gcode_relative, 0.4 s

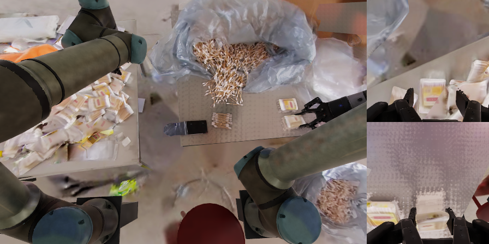R 345 -511 20, -2 64 -77, -100 -4 -1, 47. L 601 233 69, -1 0 -100, -93 36 1, 65. Camera 79 5 762, 35 -3 -94, -4 -100 2

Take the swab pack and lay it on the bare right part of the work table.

T1 G91 G1 X-0.4 Y-0.1 Z0.7 A0.2 B0.2 C0.1 S65.7
T2 G91 G1 X3.9 Y2.7 Z-47.8 A-0.1 B-0.1 C-0.6 S65.8
